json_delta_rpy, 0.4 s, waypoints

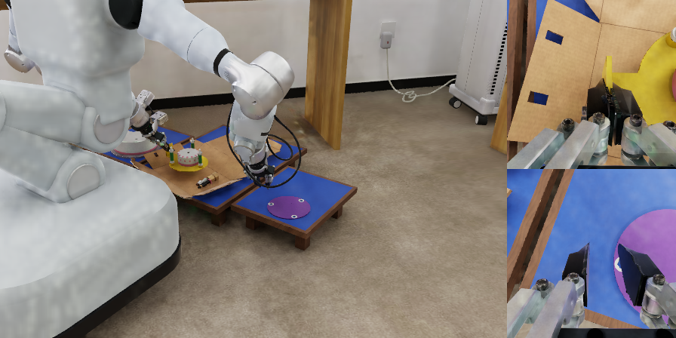R 360 -304 161, 52 16 -84, 30 -96 1, 25. L 372 115 167, 61 -4 -79, -6 -100 0, 4. Camera -823 -1100 959, 73 51 -46, 58 -82 0

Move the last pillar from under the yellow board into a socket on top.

{"right": {"position": {"x": -3.4, "y": -18.8, "z": -33.9}, "rotation": {"roll": -0.6, "pitch": 2.6, "yaw": 0.3}, "grip": 0.14}, "left": {"rotation": {"roll": 0.0, "pitch": 0.1, "yaw": 0.0}, "grip": 0.00}}
